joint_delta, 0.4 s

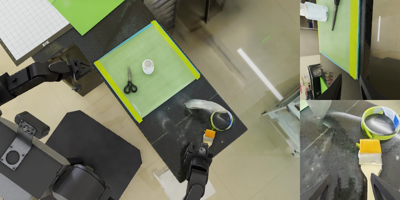R joints 25 67 -4 -92 -60 17 20, 345 -475 46, 69 24 -68, 32 -95 -2, 61. L joints 4 -30 -23 117 -47 -49 -5, 377 121 42, 65 -52 -55, -54 19 -82, 27. Camera 210 -319 1288, 15 10 -98, 54 -84 0

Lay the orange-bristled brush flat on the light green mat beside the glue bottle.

R521512479530496518486495 L500500500500500500500501
